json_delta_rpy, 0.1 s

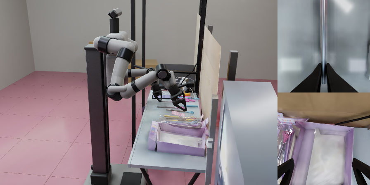R 467 -346 241, 55 1 -83, 0 -100 -1, 89. L 322 259 26, 31 -1 -95, -1 -100 1, 8. Base. Camera 371 -1763 828, -10 93 -34, 99 11 0

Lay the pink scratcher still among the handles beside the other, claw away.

{"left": {"position": {"x": 0.3, "y": 2.8, "z": -2.5}, "rotation": {"roll": 0.5, "pitch": 0.0, "yaw": -0.6}, "grip": 0.03}}
